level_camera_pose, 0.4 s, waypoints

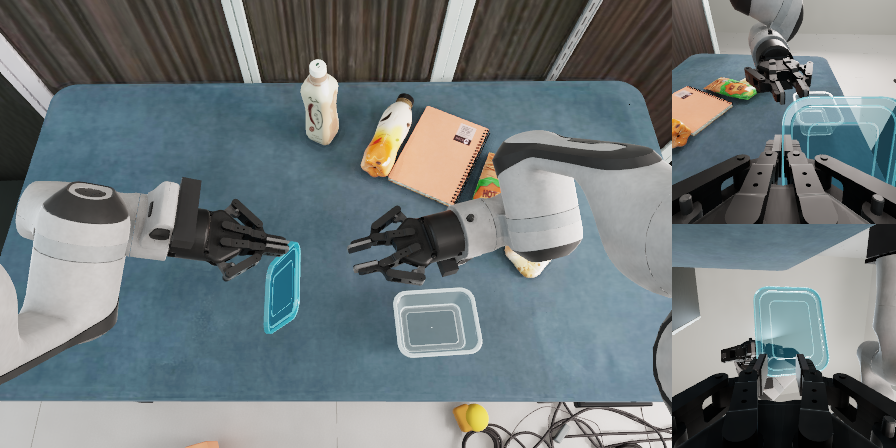R 28 693 258, -97 0 -26, 26 0 -97, 27. L -106 671 268, 90 43 1, 2 -1 -100, 2. Camera 873, -2 91 41, 100 2 0
R507673314403500474526500403027 L473668317590543501502499400002

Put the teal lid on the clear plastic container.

R507673315403500474526500403027 L484666314598521501501500400000
